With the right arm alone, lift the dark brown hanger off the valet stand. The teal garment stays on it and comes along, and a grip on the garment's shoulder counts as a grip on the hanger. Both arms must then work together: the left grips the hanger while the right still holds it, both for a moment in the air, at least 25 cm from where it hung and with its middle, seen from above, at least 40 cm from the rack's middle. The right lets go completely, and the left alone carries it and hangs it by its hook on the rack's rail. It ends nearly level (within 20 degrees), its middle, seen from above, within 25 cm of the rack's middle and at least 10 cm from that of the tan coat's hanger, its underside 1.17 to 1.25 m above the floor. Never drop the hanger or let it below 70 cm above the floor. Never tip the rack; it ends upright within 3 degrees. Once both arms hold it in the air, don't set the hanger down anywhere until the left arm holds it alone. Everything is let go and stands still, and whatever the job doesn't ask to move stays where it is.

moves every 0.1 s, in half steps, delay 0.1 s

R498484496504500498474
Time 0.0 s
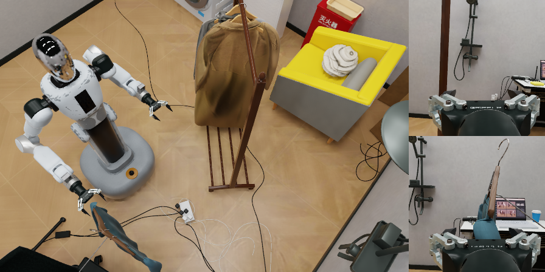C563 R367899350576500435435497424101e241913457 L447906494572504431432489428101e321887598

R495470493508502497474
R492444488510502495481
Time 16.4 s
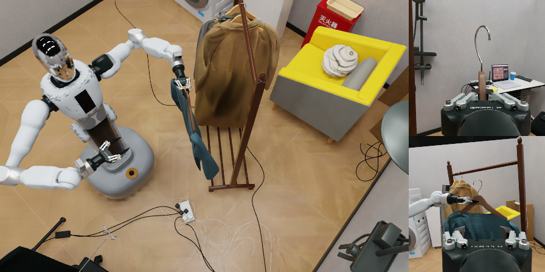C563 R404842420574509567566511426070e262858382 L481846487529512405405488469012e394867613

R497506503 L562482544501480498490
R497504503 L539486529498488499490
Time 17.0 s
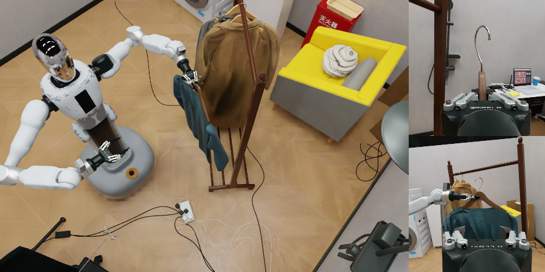C563 R404842421573509567566511426070e262857382 L496842497546512412412489453012e393864615

L538490526500490500490
L550486534500486500490
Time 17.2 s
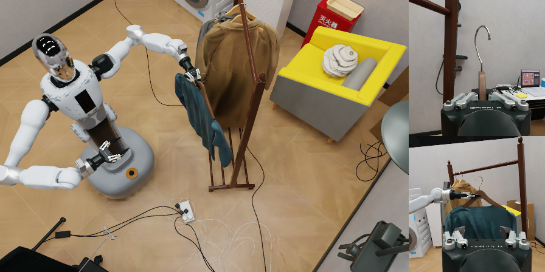C563 R404843421573509567566511426070e261856382 L500842500550512414415489449012e393862615

L565482544500482500490
L540484527498490499490e506478502
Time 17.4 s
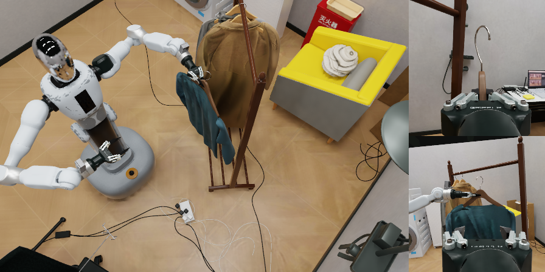C563 R404843421573509567566511426070e261856382 L506841504554513417418489444012e394861615

L538484526498490499490e507474504
L553486533500486500490
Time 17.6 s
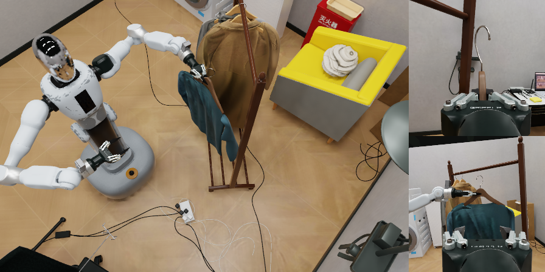C563 R404843421573509567566511426070e261856382 L510840506558512419420489441012e395860615

L565482544498482499490
L541486529498490499490
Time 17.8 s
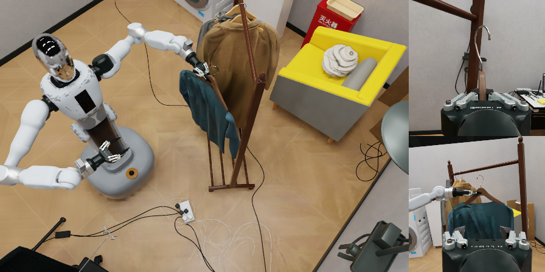C563 R404843421573509567566511426070e261856382 L516839510562513423423489437012e396858615

Re498488499 L541484526498490499490
Re498488499 L553480531498486499490
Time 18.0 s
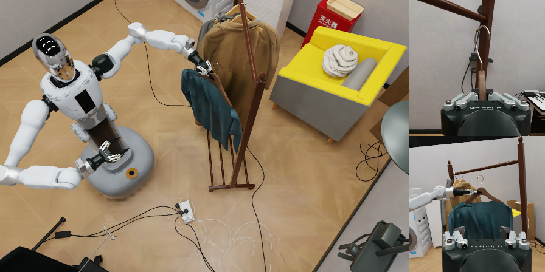C563 R404843421573509567566511426070e261856382 L520839513565513425426489434012e397857615

L563476540498482499490e520476496
L540482527498490499490e511478499
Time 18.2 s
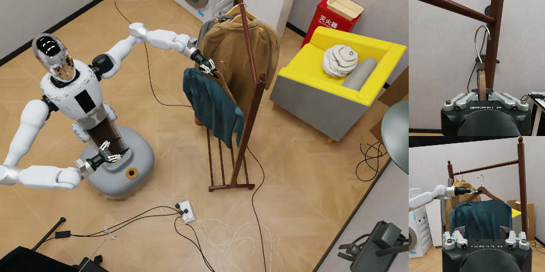C563 R404843421573510567566511426070e261855381 L525837516569513429430489430012e399856614

L545486518498490499490
L559488520500484500490
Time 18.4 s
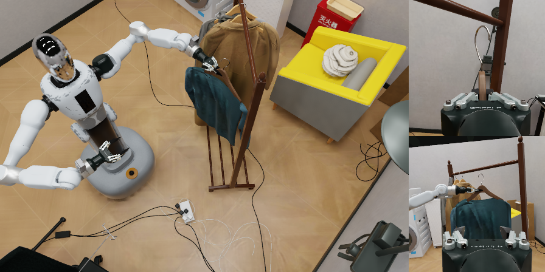C563 R404843421573510567566511426070e261855381 L530836519572512432433489427012e401854614

L556486518500486500490
L556486509498486499490
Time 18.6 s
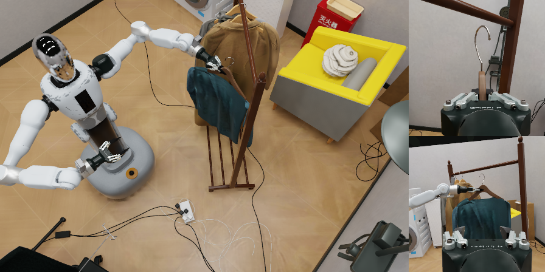C563 R404843421573510567566511426070e261855381 L535835521576513436437490423012e403853613

L567488506498484499490
L569488494498484499490
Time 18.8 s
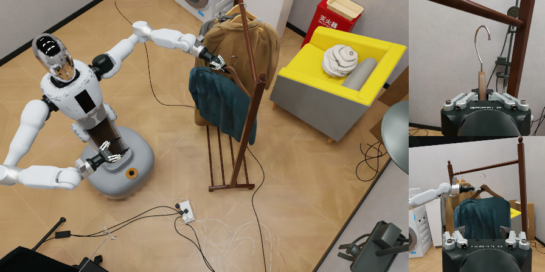C563 R404843421573510567566511426070e261855381 L541835522579513440441489420012e407851611

L569490491498484499490
L567494484498484499490
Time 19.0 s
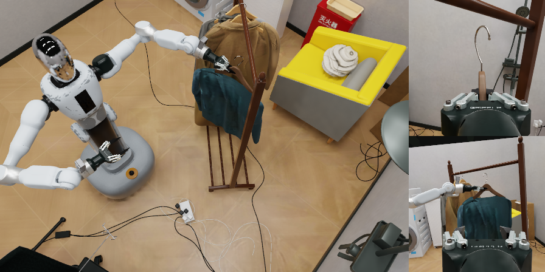C563 R404843421573510567566511426070e261855381 L548834521583513445446489416012e411848609

L568494480500482500490
L570496479500482500490
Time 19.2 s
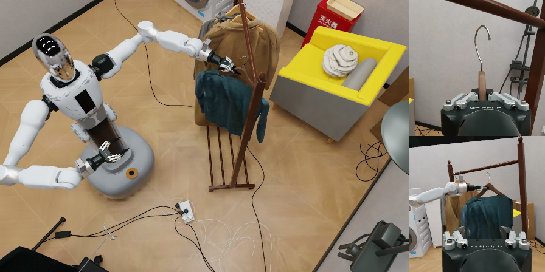C563 R404843421573510567566511426070e261855381 L555834520586512451452489413012e416845605

L572494478498484499490
L552496487500488500490
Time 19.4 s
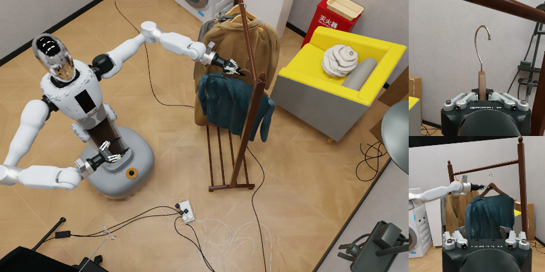C563 R404843421573510567566511426070e261855381 L562834517589512456457489410012e421842601

L550484491500488500490
Re498488499 L559470488498486499490
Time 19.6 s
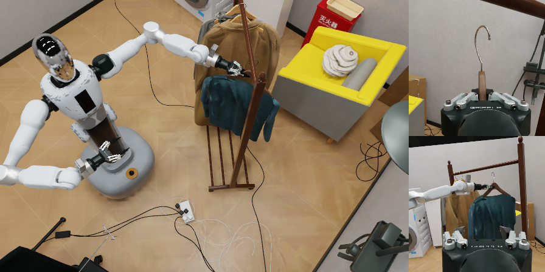C563 R404843421573510567566511426070e261855381 L565834516590513459460489409012e424840598

Re498488499 L547468483500490497490
L529456491501492498490
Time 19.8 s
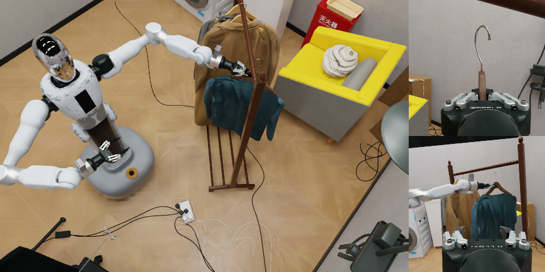C563 R404843421573509567566511426070e261854381 L572831514592513464465489407012e429837593

L521448503500494500490
L517436496
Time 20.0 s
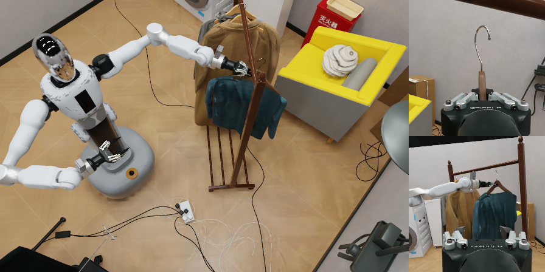C563 R404843421573509567566511426070e261854381 L574828514593513467468490406012e431835590

L510456498
L506468502
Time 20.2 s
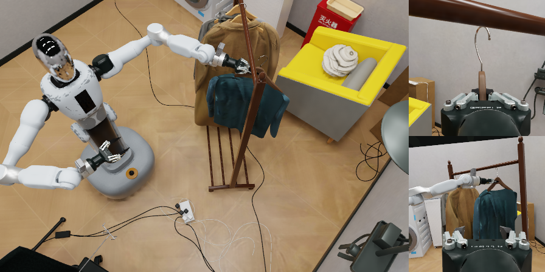C563 R404843421573509567566511426070e261854381 L575824513593513467468490406012e432834588

L502468501
L500462497
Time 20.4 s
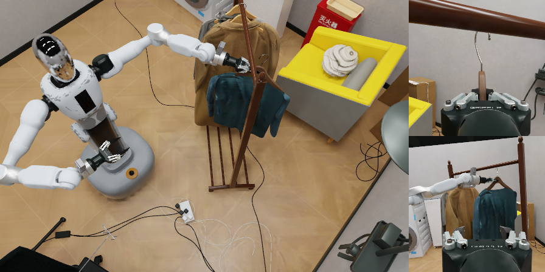C563 R404843421573509567566511426070e261854381 L576822513594513467468490406012e433833588

L500466497
L502474501
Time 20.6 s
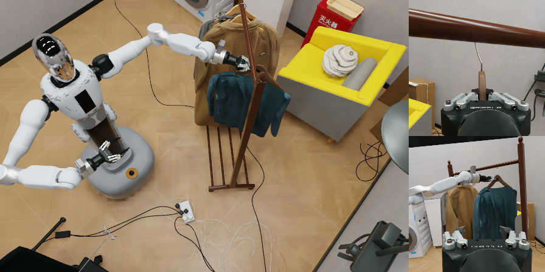C563 R404843421573509567566511426070e261854381 L576819513593513467468490406012e433833587

L502474501
L500476500
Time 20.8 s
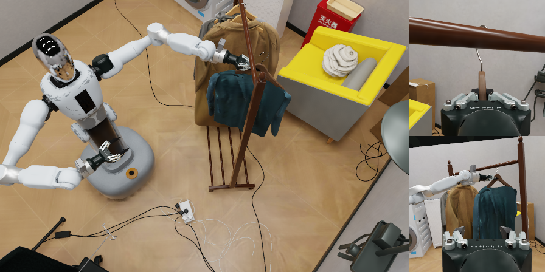C563 R404843421573509567566511426070e261854381 L576817513594513467468490406012e433832587

L500476497
L500478500
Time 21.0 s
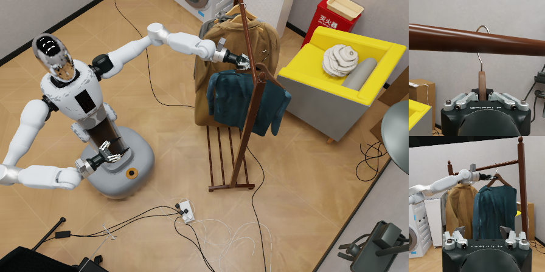C563 R404843421573509567566511426070e261854381 L576815513594513467468490406012e434832587

L500484500
L500488500
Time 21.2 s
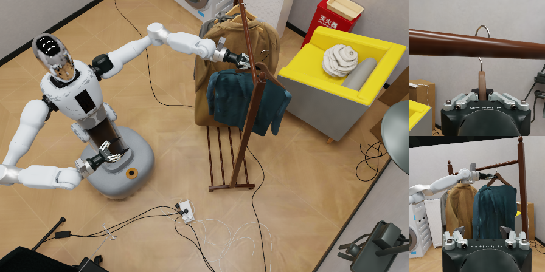C563 R404843421573509567566511426070e261854381 L576814513594513467468490406012e434832586

L501490498
L501490498
